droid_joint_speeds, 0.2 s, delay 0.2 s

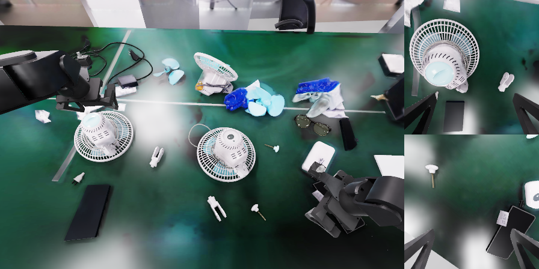R joints 13 63 34 -125 -40 -4 61, 303 -272 135, 15 15 -98, 70 -71 0, 99. L joints 64 -59 -84 99 89 43 -60, 551 342 221, 16 -1 -99, 6 -100 2, 98. Torso joints 20. Base. Camera 215 28 633, 51 2 -86, 1 -100 -1

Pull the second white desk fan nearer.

[0.00, 0.00, 0.00, 0.00, 0.00, 0.00, 0.00, 0.00, -0.07, 0.00, 0.16, -0.25, 0.19, 0.49, 0.11, 0.00, 0.000, 0.000, 0.000, 0.00]
